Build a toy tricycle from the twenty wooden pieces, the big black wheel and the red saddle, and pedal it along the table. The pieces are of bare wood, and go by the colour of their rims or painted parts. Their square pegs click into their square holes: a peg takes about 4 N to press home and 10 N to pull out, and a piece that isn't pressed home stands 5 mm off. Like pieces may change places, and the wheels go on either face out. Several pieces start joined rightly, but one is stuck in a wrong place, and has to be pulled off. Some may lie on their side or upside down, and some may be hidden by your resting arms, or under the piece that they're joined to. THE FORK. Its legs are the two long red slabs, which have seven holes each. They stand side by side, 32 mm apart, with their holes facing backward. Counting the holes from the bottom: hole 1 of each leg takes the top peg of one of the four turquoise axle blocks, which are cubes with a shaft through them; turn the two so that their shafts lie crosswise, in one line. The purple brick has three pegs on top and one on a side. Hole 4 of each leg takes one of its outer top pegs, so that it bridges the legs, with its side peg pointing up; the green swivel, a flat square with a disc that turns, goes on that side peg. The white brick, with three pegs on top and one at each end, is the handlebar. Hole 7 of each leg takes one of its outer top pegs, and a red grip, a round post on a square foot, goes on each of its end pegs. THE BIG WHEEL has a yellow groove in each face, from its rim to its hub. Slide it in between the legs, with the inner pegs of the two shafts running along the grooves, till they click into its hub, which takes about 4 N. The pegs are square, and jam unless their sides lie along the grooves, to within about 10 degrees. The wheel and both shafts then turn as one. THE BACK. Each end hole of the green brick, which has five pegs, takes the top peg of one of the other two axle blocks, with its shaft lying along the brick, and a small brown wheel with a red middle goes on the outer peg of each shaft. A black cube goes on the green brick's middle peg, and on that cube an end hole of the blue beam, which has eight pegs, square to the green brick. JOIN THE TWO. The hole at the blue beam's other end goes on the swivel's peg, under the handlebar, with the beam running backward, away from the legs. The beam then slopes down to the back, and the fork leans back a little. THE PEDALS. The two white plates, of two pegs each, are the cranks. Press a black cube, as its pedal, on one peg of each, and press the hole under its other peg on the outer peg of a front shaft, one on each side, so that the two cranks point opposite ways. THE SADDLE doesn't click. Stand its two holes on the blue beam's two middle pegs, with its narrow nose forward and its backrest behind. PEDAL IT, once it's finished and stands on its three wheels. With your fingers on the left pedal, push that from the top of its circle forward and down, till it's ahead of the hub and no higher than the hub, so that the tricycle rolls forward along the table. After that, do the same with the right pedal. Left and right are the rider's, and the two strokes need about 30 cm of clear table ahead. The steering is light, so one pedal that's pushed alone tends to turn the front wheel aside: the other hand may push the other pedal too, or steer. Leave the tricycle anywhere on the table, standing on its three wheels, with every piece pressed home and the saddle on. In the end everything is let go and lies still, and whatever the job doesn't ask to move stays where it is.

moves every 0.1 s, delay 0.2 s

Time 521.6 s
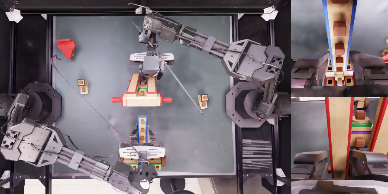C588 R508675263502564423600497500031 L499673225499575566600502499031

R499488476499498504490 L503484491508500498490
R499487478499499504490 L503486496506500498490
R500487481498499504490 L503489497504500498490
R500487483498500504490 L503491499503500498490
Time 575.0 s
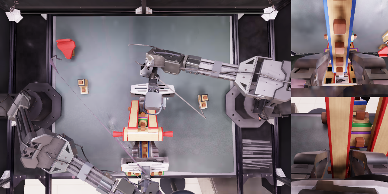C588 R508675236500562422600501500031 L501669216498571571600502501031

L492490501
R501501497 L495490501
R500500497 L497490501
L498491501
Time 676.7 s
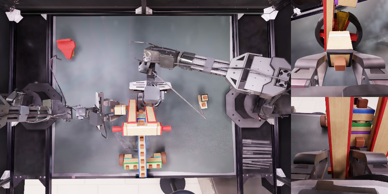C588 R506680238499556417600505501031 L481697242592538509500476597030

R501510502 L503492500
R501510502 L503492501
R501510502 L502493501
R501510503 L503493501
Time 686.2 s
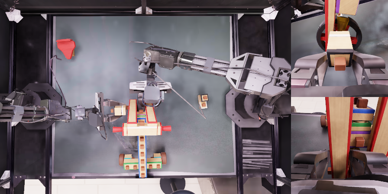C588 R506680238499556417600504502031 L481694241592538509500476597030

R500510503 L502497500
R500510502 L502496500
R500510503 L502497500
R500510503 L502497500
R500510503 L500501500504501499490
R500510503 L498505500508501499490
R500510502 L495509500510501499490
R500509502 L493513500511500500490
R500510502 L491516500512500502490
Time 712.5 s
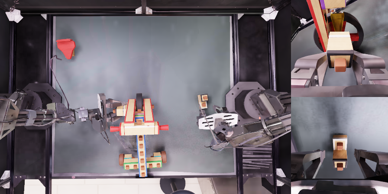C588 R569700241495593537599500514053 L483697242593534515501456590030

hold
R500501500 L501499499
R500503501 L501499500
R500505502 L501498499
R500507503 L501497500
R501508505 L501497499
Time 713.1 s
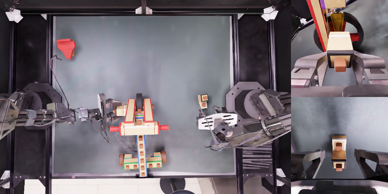C588 R568701241494593537599500515053 L483697242593534515501456590030

R502509506 L501497500
R503509507 L501497500
R503510507 L501497500
R503508506 L501497500
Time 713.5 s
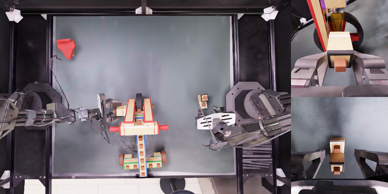C588 R567703241493593537599501516053 L483698242593535516501456590030

R503508507 L501497499
R504508507 L501497500
R504509507 L501497500
R503507506 L501497499
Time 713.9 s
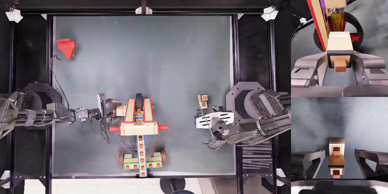C588 R567705242493593537599501516053 L483698242593535516501457590030

R503507506 L501497500
R504508507 L501497499
R504510508 L502497500
R504507507 L502497500
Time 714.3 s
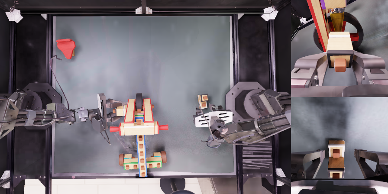C588 R567707243493593537599501516053 L483698242593535516501457590030

R504507507 L501497500
R504508507501502500500 L501497500
R504509507 L501497500
R504508506 L501497500
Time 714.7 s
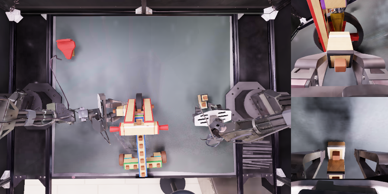C588 R567709244493593537599501516053 L483698242593535516501457590030

R504506506 L502497500
R504504505 L502497500
R504503505 L501497500
R505502505 L501497500
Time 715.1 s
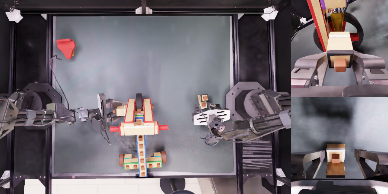C588 R566712244493592537599502516053 L483698242592535516501456590030

R505502505 L501497500
R505502504 L501497500
R505502505 L501497500
R505502505 L501497500
R505502505 L501498500
R506502504 L501498500
R505502505 L501498500
R500500500500500500500 L500500500
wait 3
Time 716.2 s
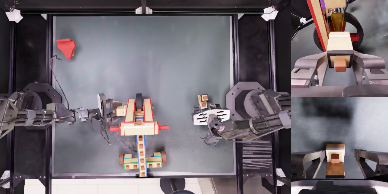C588 R566712245492592537599502516053 L483698242592535515501456590030

hold
R501500501500500500460
R501500501500500500460
R501500500500500500460
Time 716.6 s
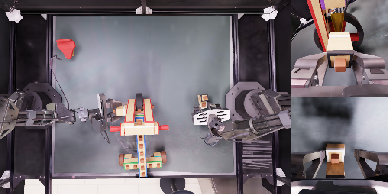C588 R566712245492592538599502516046 L483697242593534516501456590030

R502501501500500499470
R502501501500500499470
R501500500500500500470
hold
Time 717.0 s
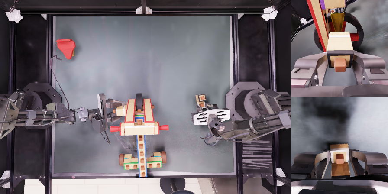C588 R566712245492592538599502516031 L483697242593534516501456590030

R502501501
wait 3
R501494500
R502487500
R501469500
R499455499
R497445498
R497441497
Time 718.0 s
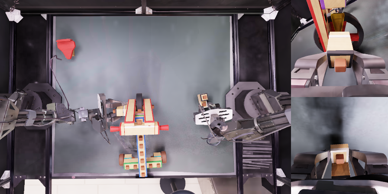C588 R567706245493592538599500516031 L483697242593534516501456590030

R496440497497501502490
R494441497495501503490
R490451498491503506490
R487462498487504507490
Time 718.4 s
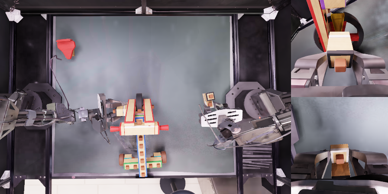C588 R567687245493593537599501516031 L483697242593534516501456590030

R483476498484505509490
R482487497483505510490
R481492497483506511490
R481494497483507511490
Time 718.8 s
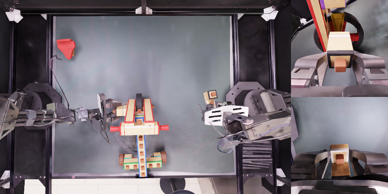C588 R564677245489596526599508512031 L483697242593534515501456590030

R482495498483509510490
R482496498483509510490
R483497497483510510490
R484498497483511510490
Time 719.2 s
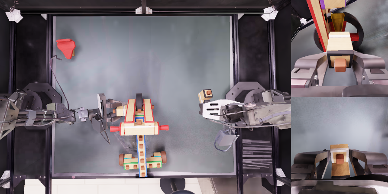C588 R558676244479597508598521502031 L483697242593534515501456590030

R484497497484512510490
R483497498484512511490
R483497498484513511490
R483497499484514511490
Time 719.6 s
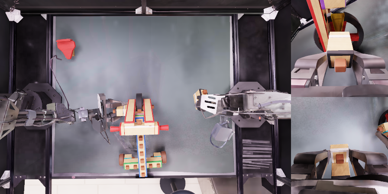C588 R553676244468595492594530485031 L483697242593534515501456590030

R483496498485514511490
R483496498486515511490
R483497498486515511490
R483497499486516512490
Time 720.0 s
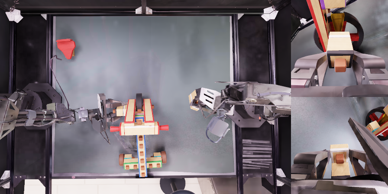C588 R548676243455588482586537465031 L483697242593534515501456590030

R483496500487517512490
R483495500488517512490
R483496500488517513490
R483496500489517513490
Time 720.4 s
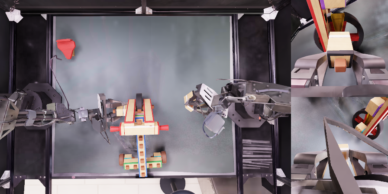C588 R542675243439577479571541443031 L483697242593534515501456590030

R483496498490517513490
R483496498490517513490
R483496498491517514490
R484498499492517513490
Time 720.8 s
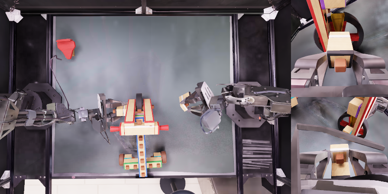C588 R536675243425564484551542425031 L483697242593534515501456590030

R486499500494518511490
R490499500495512509490
R488497499496510511490
R486504501499510513490
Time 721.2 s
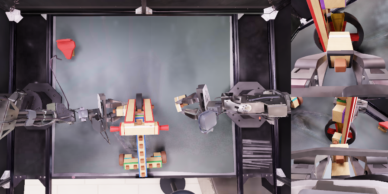C588 R531674243415552496528540413031 L483697242593534515501456590030

R484510499500511515490
R488523497501509512490
R491532498501507509490
R494527498501504506490
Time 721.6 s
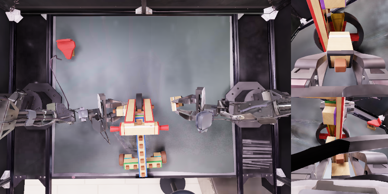C588 R528677244409542506512539409031 L483697242593534515501456590030

R497527498501501504490
R498528497
R499527497
R499515497
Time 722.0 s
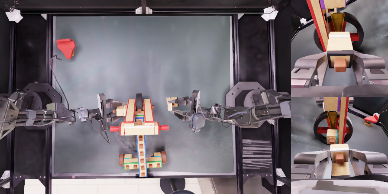C588 R525689244407535514502540408031 L483697242593534515501456590030

R498511497
R497512497
R496510498
R491503498
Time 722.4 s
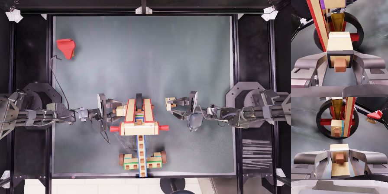C588 R525697244407536513502541409031 L483697242593534515501456590030

R488498498
R487495499
R488495500
R490495500
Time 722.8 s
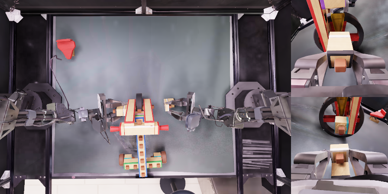C588 R523700243407536513504541409031 L483697242593534515501456590030

R490496500
R489495500
R491495500
R494495500
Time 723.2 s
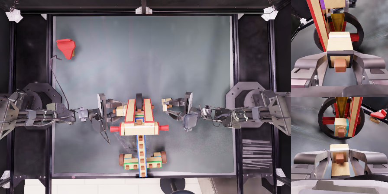C588 R521700243407536513503541409031 L483697242593534515501456590030

R496496500
R496495500
R496495500
R496494500
R496494500
R496494500
R497495500
R496494499
R497495500
R497495500
R497496500
R497495500
R497495500
R498495500
R498496500
R497495500
R497495500
R497495500
R498496500
R498496500
R497495500
R498496500
R498496500
R498496500
R496496499
R495496500
R492496501
R491497501
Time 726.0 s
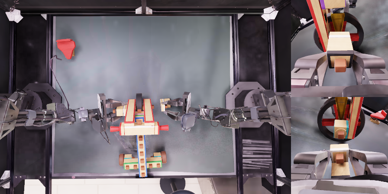C588 R520699243407535513503541409031 L483697242593534515501456590031

R492498501
R492499501
R491499500
R492498500
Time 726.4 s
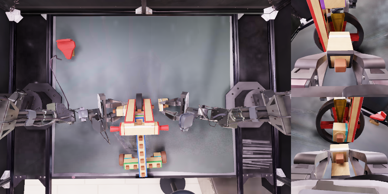C588 R517699243407535513503540409031 L483697242593534515501456590031

R493498500
R495498501
R496498501
R497498501
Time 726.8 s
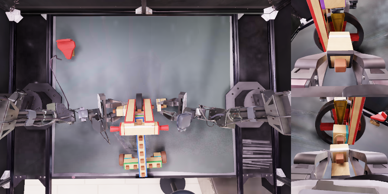C588 R515699243407535513503540409031 L483697242593534515501456590031

R498498500
R498498500
hold
R498498500
R498498500
R498498500
R498498500
R498498500
R498497500
R498498500
R498498501
R498498500
R498497500
R498497500
R498498500
R498497500
R498498500
R498498500
R498498500
hold
R498498500
R498498500
hold
R498496499
R498496499
R499495499
R499494499
R499494499
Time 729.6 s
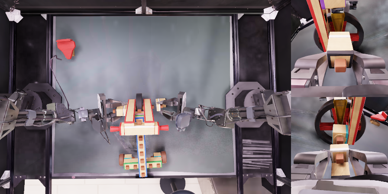C588 R515699243407535513503541409031 L483697242593534515501456590031

R498494499
R498494499
R498493499
R498494499
R498494498
R498494499
R499495499
R498494499
R498494499
R498494499
R498494499
R498494499
R498494499
R498494498
R499494499
R499494498
R499495499
R498495499
R498494499
R498495499
R498495499
R498495498
R498495499
R499495498
R499494498
R498493498
R499492498
R498492497
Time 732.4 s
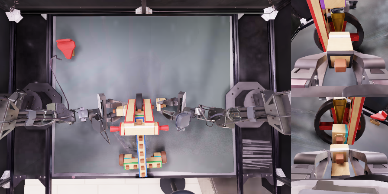C588 R515699243407536513503541409031 L483697242593534515501456590031

R499493497
R499494497
R498494497
R498494497
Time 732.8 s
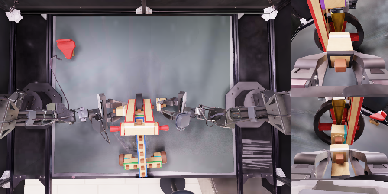C588 R515698243407535514502541409031 L483697242593534515501456590031

R498494497
R498495497
R499495496
R498494497
R499495497
R499495497
R498494497
R499495497
R498494497
R498494497
R499495497
R498495497
R498495497
R498495497
R498495497
R499496497
R499496498
R499497497
R498495497
R499496497
R498496498
R497497496
R496497495
R495497495
R494498494
R497500496
R499501497
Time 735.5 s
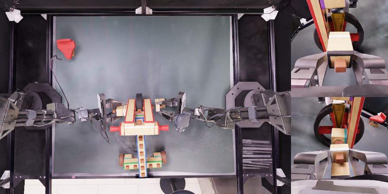C588 R513697243407534513502541409031 L483697242593534515501456590031

R499501497
R499501498
R499501497
R500502497
R500501498
R500501498
R500501498
R500501498
R500501498
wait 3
R500501499
R500502499
R500502500
R500503500
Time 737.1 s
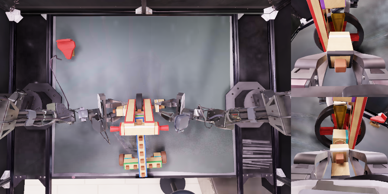C588 R513697242407534513502541409031 L483697242593534515501456590031

R501502499
R500501500
hold
hold
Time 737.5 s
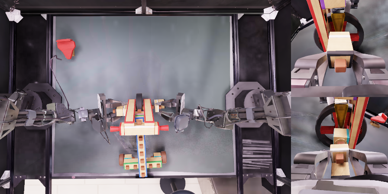C588 R513698242407534513502541409031 L483697242593534515501456590031

hold
R501500501
R501499501
R501500502
R502500502
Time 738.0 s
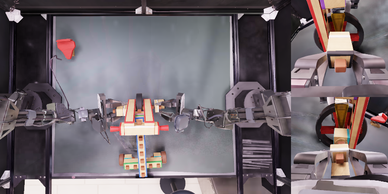C588 R513698242407534513503541409031 L483697242593534515501456590031

R502500502
R502500503
R501500503
R502500503
R502500503
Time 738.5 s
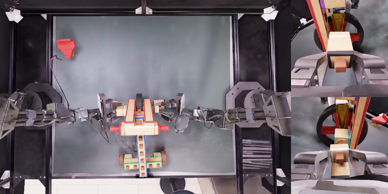C588 R513698241407534512503541409031 L483697242593534515501456590031

R502500503
R502500503
R502500503
R502500503
R502500503
R502500503
R502500503
R502500503
R502500504
R502500503
R502500503
R501499503
R502500503
R502500503
R502500503
R502500503
R502500503
R502500503
R502500503
R502500503
R503500504
R503500504
R503500505
R504501506
R503500506
R503500504
R503500504
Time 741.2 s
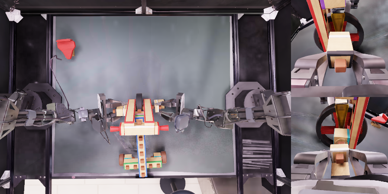C588 R513698242407534512503541409031 L483697242593534515501456590031

R503500503
R502500503
R503500503
R502500503
R502500503
R502500503
R502500503
R502500503
R503500503
R502500502
R501499502
R501499502
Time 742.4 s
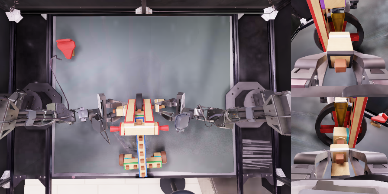C588 R513698242407534512503541409031 L483697242593534515501456590031

R501498501
R501499502
hold
R500499502
R500499501
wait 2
R499498500
R498498499
R497498498
R496498499
R495498498
R494497498
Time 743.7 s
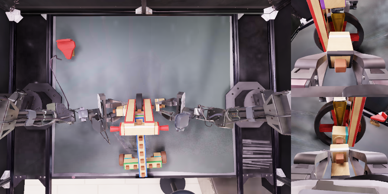C588 R514699243407535513503540409031 L483697242593534515501456590031

R493497498
R493497498
R493498498
R493499499
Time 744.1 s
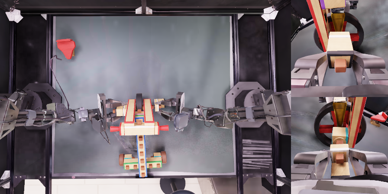C588 R513698243407535513503540408031 L483697242593534515501456590031

R495499500
R496500500
R496500500
R496500500
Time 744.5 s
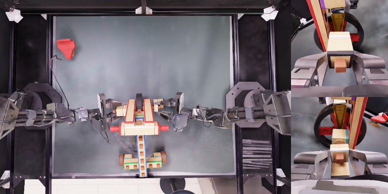C588 R512698242407535513503540408031 L483697242593534515501456590031

R496500499
R496500499
R496500499
R496500499
R496500500
R496500500
R496500499
R496500499
R496499499
R496498500
R498499499
R500502500
R502502499
R504503499
R506505497
R507507498
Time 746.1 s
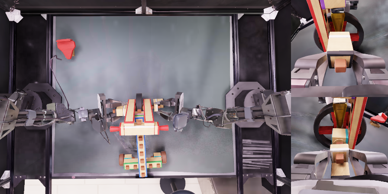C588 R512698243407534513502540409031 L483698242593534516501456590031

R503504497
R499501497
R497499497
R494496497
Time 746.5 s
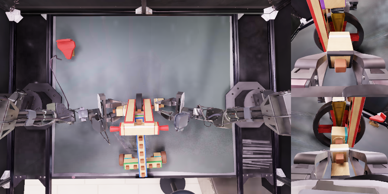C588 R513699243407534513501540409031 L483698242593534515501456590031

R491493498
R490491498
R493492499
R494491499
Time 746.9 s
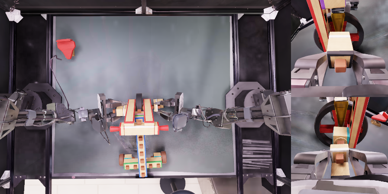C588 R512699242407536513503540409031 L483698242593534515501456590031

R493489499500500503490
R493489499500500503490
R494488499500500503490
R494488499500500503490
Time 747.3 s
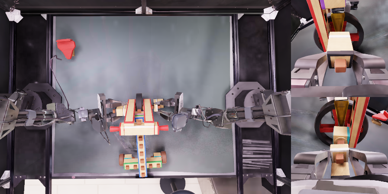C588 R512699243408537513503540409031 L483698242593534516501456590031

R493487499500500504490
R494488499501500503490
R494487499501499503490
R494487498500499503490
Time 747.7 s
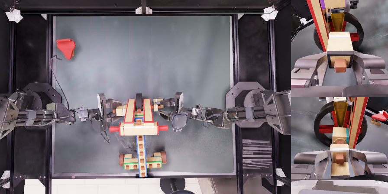C588 R512699243408537513503540409031 L483698242593534516501456590031

R494487498500500503490
R494487499500500504490
R494487498500500503490
R494487497500499503490
